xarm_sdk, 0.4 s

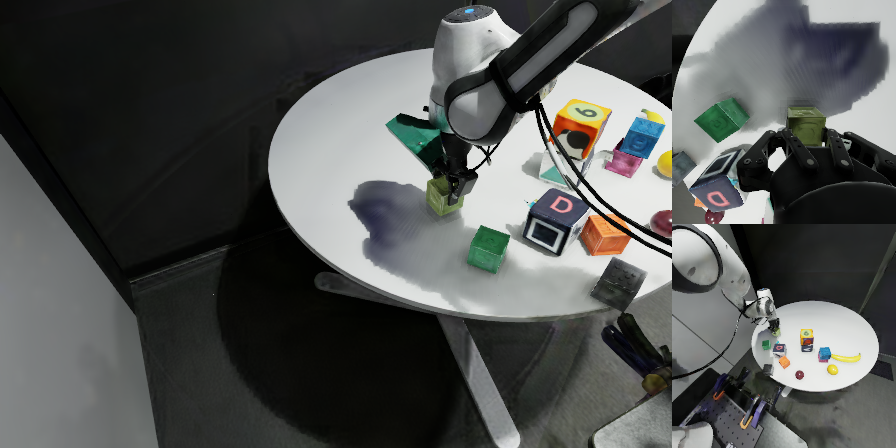R 664 125 50, 0 -1 -100, 100 -3 0, 49. Camera 149 559 649, 65 -25 -72, -43 -90 -7
arm.set_servo_cartesian([664.3, 124.7, 49.5, -179.9, 0.8, 88.4])
arm.set_gripper_position(468)

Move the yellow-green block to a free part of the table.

arm.set_servo_cartesian([669.8, 131.0, 35.9, -179.9, 0.0, 88.5])
arm.set_gripper_position(76)
